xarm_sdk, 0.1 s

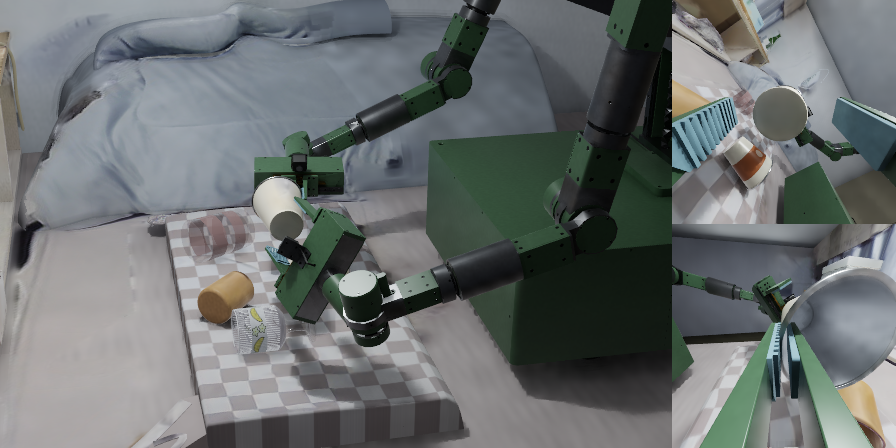R 542 -7 184, 14 99 -1, 99 -14 2, 6. L 579 103 189, 24 -96 12, -50 -2 86, 86. Base. Camera 812 1658 912, -18 -89 -41, -98 19 0
right.set_servo_cartesian([541.6, -7.2, 183.9, 114.2, -88.7, 147.9])
right.set_gripper_position(57)
left.set_servo_cartesian([578.6, 103.1, 188.9, 82.0, -29.1, 18.2])
left.set_gripper_position(846)
base.move(0.0, 0.0, 0.0)

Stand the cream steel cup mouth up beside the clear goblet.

right.set_servo_cartesian([529.9, 2.1, 174.3, 135.1, -79.9, 127.6])
right.set_gripper_position(0)
left.set_servo_cartesian([583.0, 122.6, 184.4, 91.9, -26.0, 13.0])
left.set_gripper_position(850)
base.move(-0.2, 0.0, 0.0)
